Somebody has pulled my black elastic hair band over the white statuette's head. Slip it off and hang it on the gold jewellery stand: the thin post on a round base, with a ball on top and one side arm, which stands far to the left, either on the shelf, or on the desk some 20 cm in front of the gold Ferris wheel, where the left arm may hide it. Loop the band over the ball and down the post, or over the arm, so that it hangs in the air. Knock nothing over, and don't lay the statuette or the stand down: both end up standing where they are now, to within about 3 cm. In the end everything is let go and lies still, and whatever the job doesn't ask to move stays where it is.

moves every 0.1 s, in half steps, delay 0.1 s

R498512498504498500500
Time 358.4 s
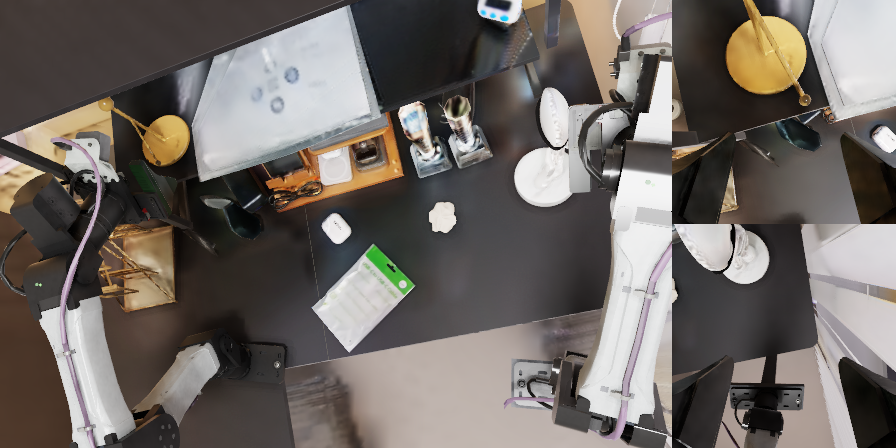C567 R535692314502587549600499496087 L357693327505555584600503492087

R496526498508496501500
R490544497516492501494
R486542499528488502494
R484546503540484501493
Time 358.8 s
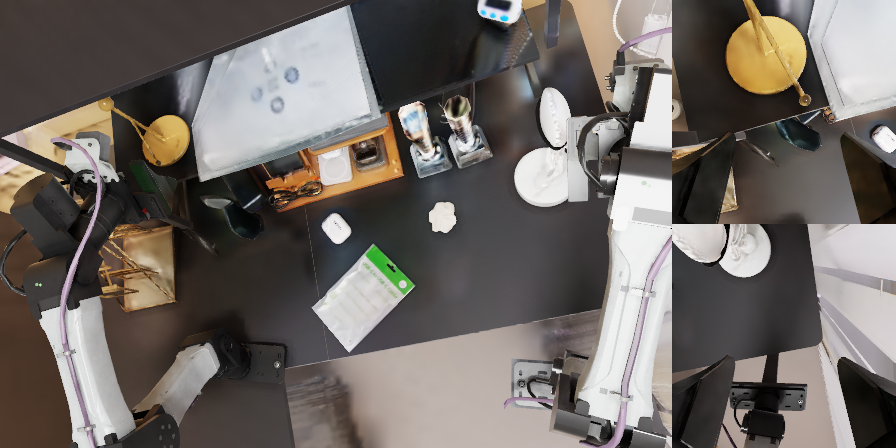C567 R534701312500589546600501497084 L357693327505555584600503492087

R487546511546480501500
R485554519548478501495
R484556525550476500500
R481560536554472502500
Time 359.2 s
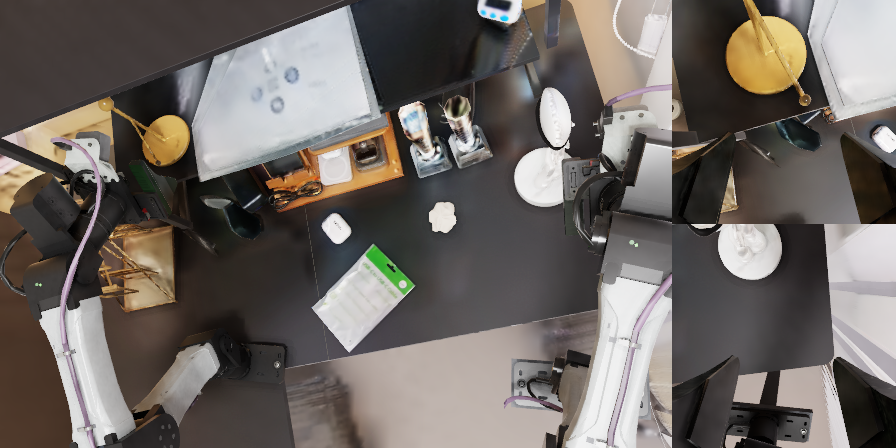C567 R531716308495582556600504504077 L357693327505555584600503492087

R477560544558470502500
R476554554562468503500
R474546560564466503500
R475530570562464503500
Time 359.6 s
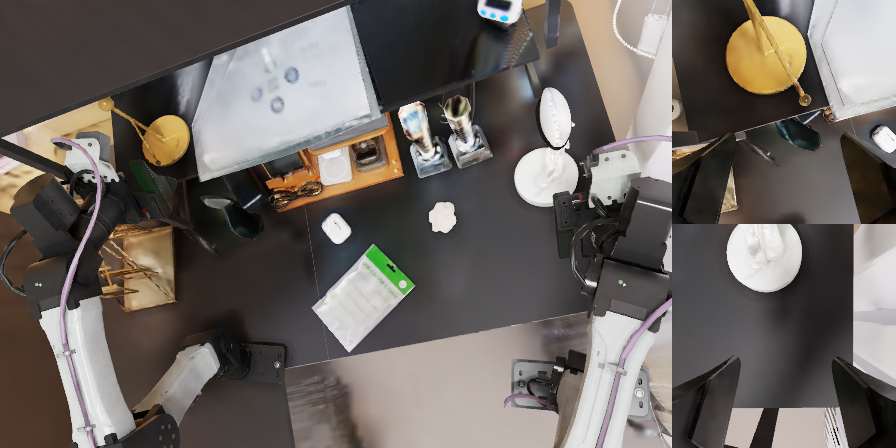C567 R527734308485572568599507515076 L357693327505555584600503492087

R475518576562464503500
R475504576560466504500
R477504572556468504500
R481500566552470502500
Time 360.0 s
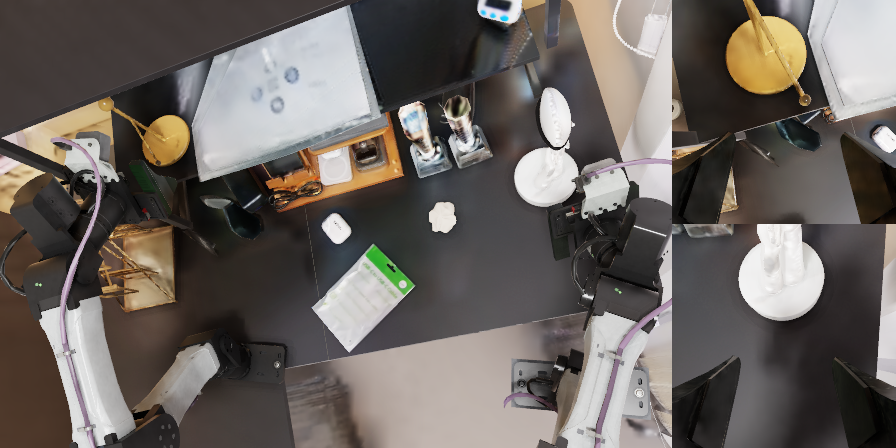C567 R523746315471556577595509529076 L357693327505555584600503492087

R482496561550472500500
R486488555546476499500
R487484547544478499500
R493472537536484497500
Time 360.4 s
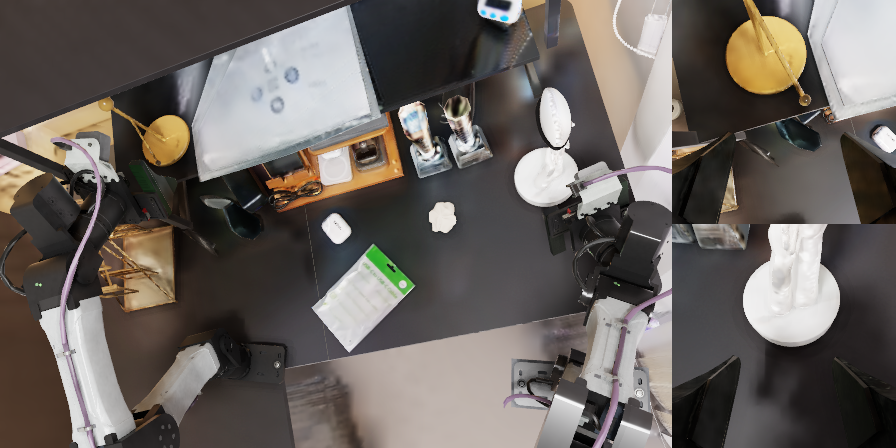C567 R520753320461545581592509539076 L357693327505555584600503492087

R496466526530488498500
R497462520524492496500
R497472512516494499500
R496482506510494499500
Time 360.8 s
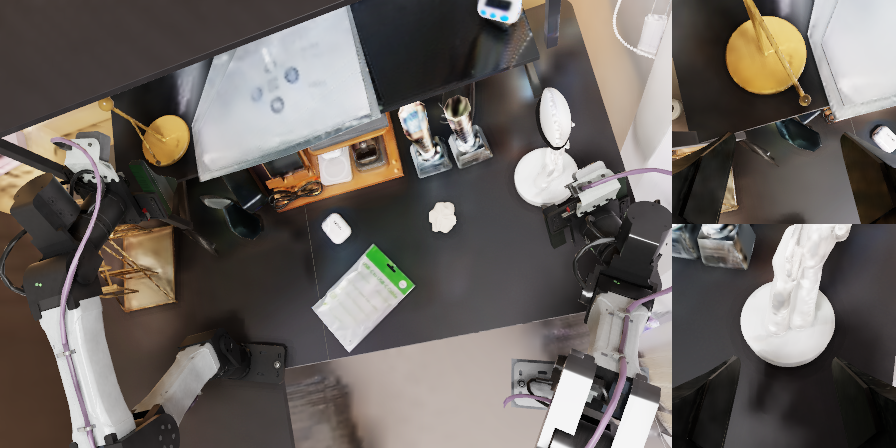C567 R520751324458537583590503544076 L357693327505555584600503492087

R496486502508494501500
R498490502506496502500
R498492502
hold
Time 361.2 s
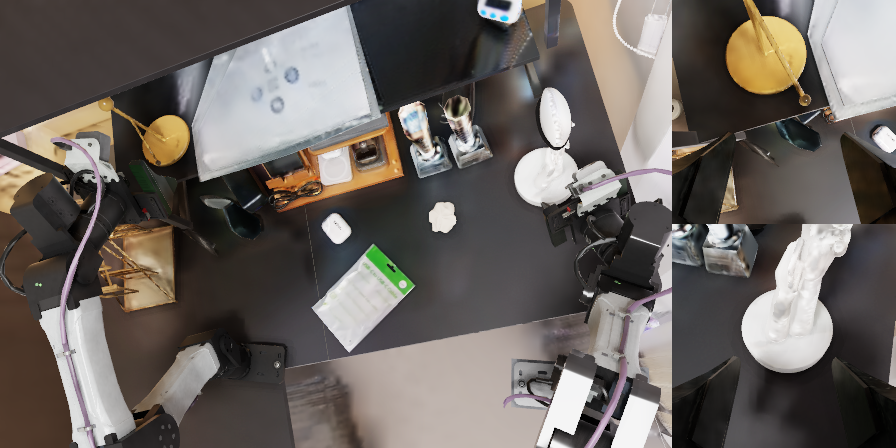C567 R519749325457533584589502546076 L357693327505555584600503492087

hold
hold
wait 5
R498508506502498502500
R497512514506494504500
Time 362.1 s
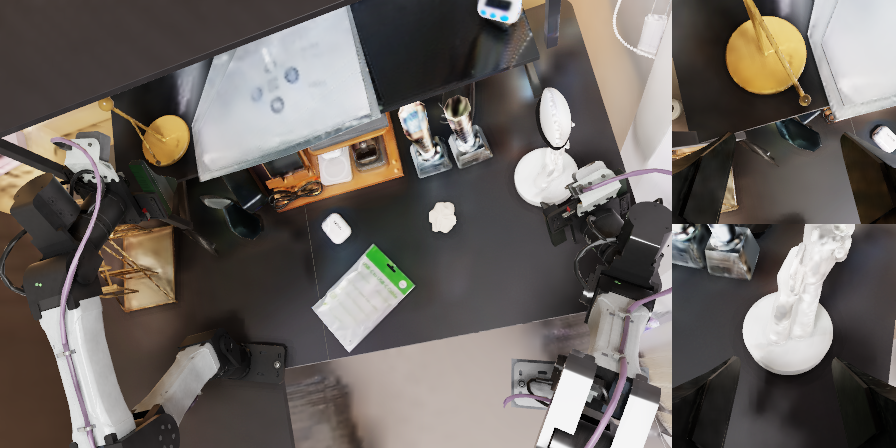C567 R519749325456533584589502546076 L357693327505555584600503492087

R496516526513488507500
R495510538521484509500
R493500547527482508500
R492488553532482506500
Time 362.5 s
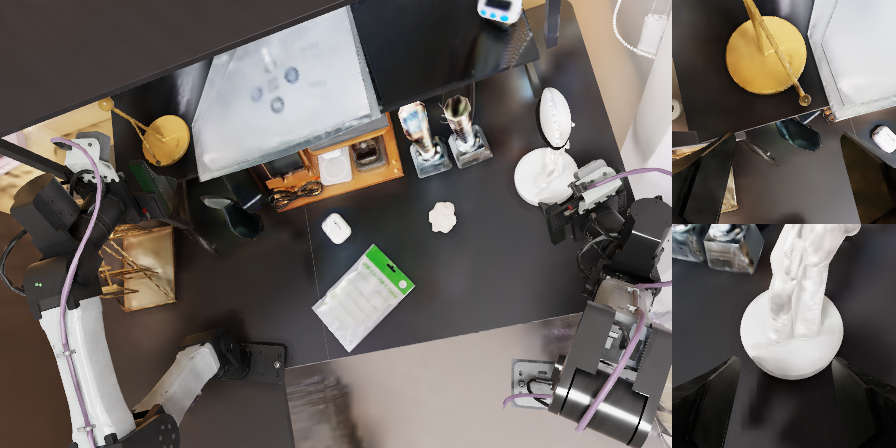C567 R518756327450531581586508550076 L357693327505555584600503492087

R488474557534484504500
R485466563534486502500
R482468557528490500490
R478472550522492498490
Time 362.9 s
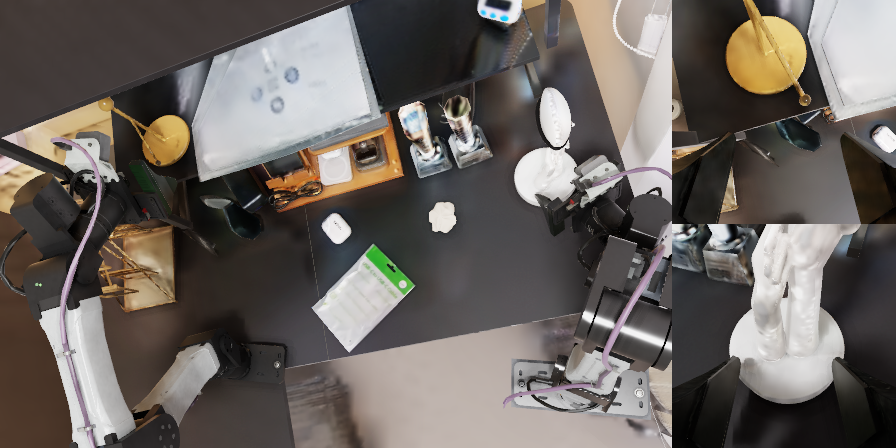C567 R517759333444521580583507555074 L357693327505555584600503492087

R487474537518494499462
R496478526514498497467
R499484520510500497480
R499484518508500497480
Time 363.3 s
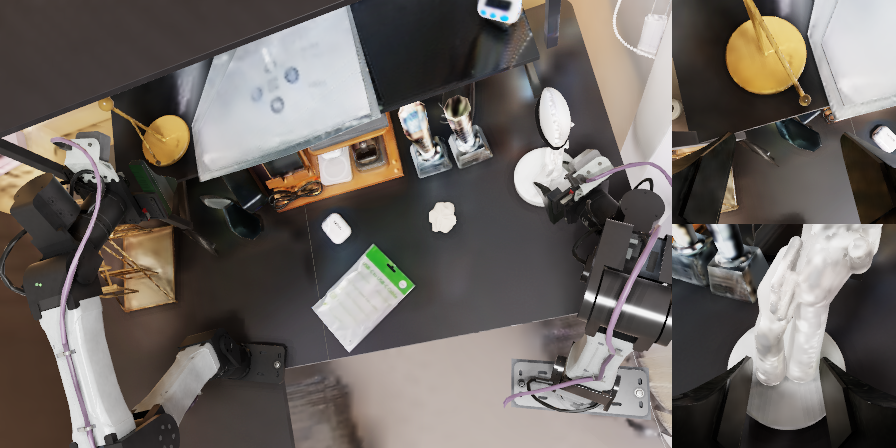C567 R514757336442517580581505558055 L357693327505555584600503492087

R501484518508500497480
R501484518508500497490
R501484518508500497490
R501484516508500497490
R503484514508500497490
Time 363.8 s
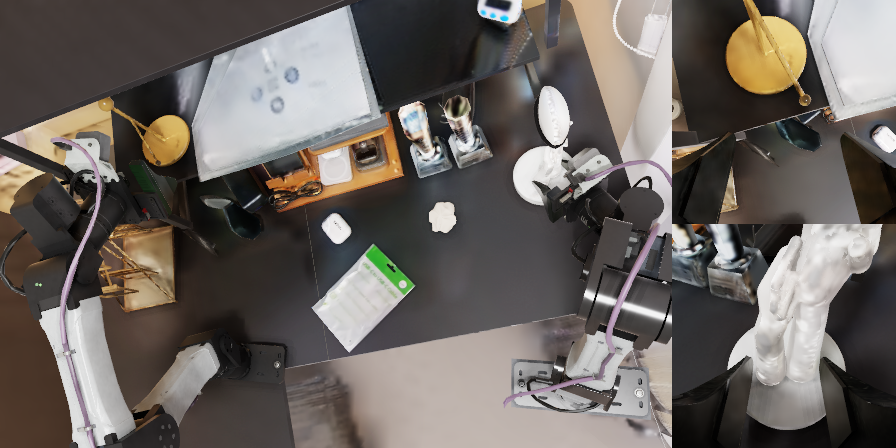C567 R514757337442517579581505559055 L357693327505555584600503492087

R505484510508500497490
R505486510508500497490
R503486508508500497490
R502486506508500497490
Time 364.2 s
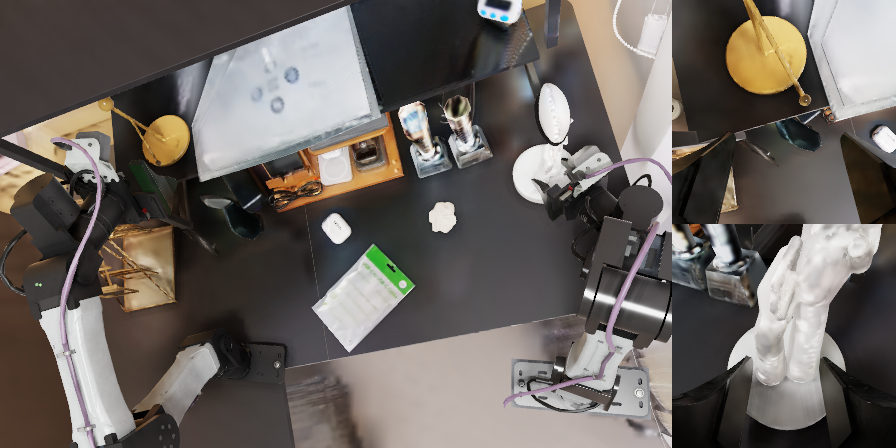C567 R514757337442516580581505558055 L357693327505555584600503492087

R502488506508500497490
R502488504508500497490
R502488504508510495490
R502490502506522498490
R500494498502536498490
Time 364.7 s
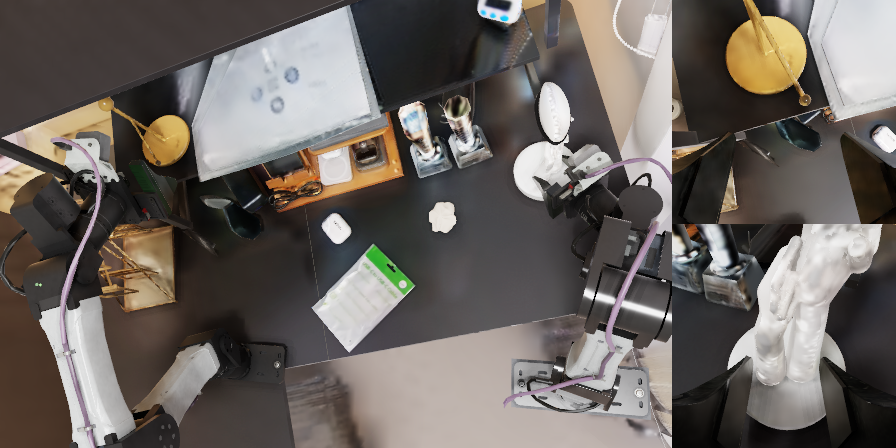C567 R514756338444515581582503557055 L357693327505555584600503492087

R499498490500548500490
R505494492502556500490
R516486497504562498490
R524486496504566496490
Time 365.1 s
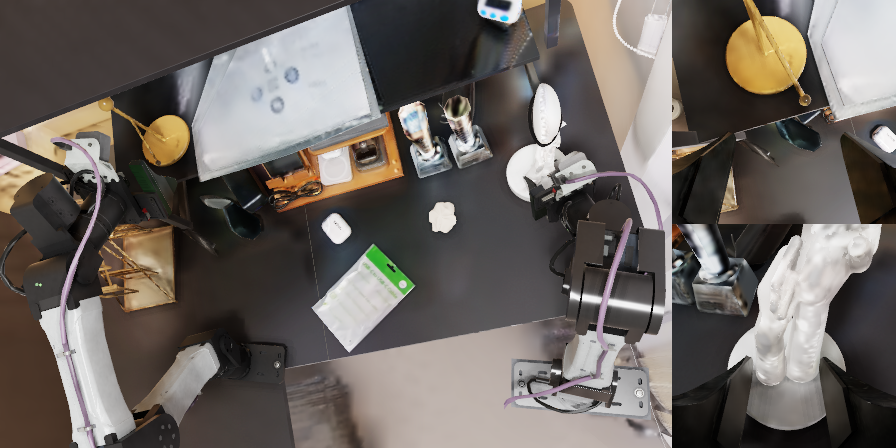C567 R511757338458517589591504542055 L357693327505555584600503492087

R530486496506568496490
R538486493506570496490
R544486493506572496490
R547488491506574494490
